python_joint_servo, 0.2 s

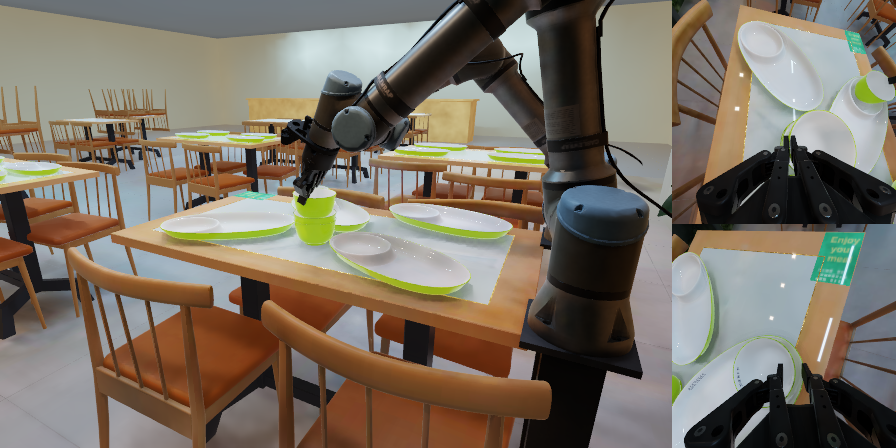R joints -85 -133 -72 -51 106 -12, 809 -237 84, 23 28 -93, 34 -92 -20, 31. L joints -82 -103 -119 -23 77 2, 613 138 131, 47 -18 -87, 0 -98 20, 5. Camera 66 962 382, 46 -83 -31, -88 -48 0
right.servo_j([-1.481, -2.329, -1.253, -0.895, 1.843, -0.205])
right.gripper.move(0.031)
left.servo_j([-1.433, -1.798, -2.074, -0.396, 1.344, 0.032])
left.gripper.move(0.005)

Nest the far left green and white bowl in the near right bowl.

right.servo_j([-1.482, -2.331, -1.260, -0.886, 1.843, -0.206])
left.servo_j([-1.432, -1.813, -2.082, -0.374, 1.343, 0.033])
left.gripper.move(0.000)
